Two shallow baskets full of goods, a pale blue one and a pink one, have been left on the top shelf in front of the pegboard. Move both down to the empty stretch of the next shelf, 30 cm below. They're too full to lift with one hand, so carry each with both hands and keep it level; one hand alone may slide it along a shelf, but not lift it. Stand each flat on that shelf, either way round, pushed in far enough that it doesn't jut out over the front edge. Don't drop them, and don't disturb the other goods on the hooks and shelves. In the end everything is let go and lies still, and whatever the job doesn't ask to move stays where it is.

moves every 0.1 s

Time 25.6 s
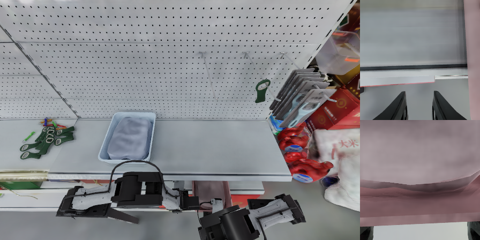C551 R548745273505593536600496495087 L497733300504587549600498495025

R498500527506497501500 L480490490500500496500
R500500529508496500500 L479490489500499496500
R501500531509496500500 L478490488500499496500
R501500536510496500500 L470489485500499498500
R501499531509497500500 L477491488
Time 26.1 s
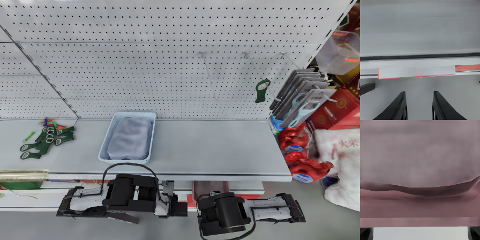C551 R548746283505591542600497495087 L483732295502587549600501495025

R500499531509497500500 L477492487500499497506
R500498532509496500500 L475492486500499497506
R500499536510496501500 L467492483500499498500
R500498530509497500500 L476492486
R499498530510496500500 L478493488500499498500
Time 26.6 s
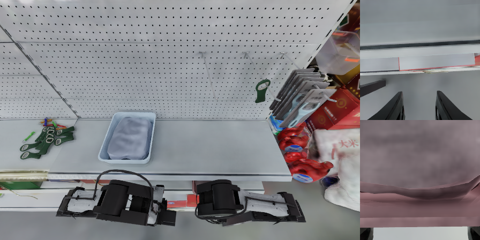C551 R549746294505587549600497495087 L470731290501587550600503493031

R497498529510496501500 L481493489499498498500
R497498531509497501500 L479494489
R497498528509497501500 L481494490
R497497523508497501500 L486495491
R496497519507497501500 L489496493
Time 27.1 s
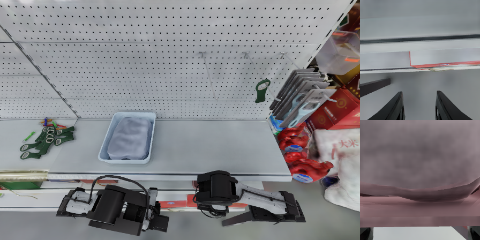C551 R549746302505584555600497496087 L462730287500586550600503494031

R497497517506497501500 L492496494499499498500
R497497517506498501500 L493496495
R497498516506498501500 L493496495
R498498515506499501500 L493496496
R498498515506499501500 L493496496499499500500
